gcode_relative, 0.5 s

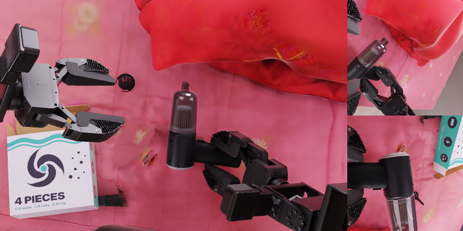R 260 -89 80, 50 54 -67, 86 -29 41, 41. L 345 68 233, -2 -85 -53, -93 -17 32, 67. Camera 169 -7 994, 19 -2 -98, -9 -100 0

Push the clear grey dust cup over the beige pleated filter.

T1 G91 G1 X-40.1 Y23.5 Z-46.2 A4.0 B23.2 C-13.5 S0.0
T2 G91 G1 X0.1 Y-0.2 Z1.7 A-0.3 B-0.1 C-0.2 S67.5
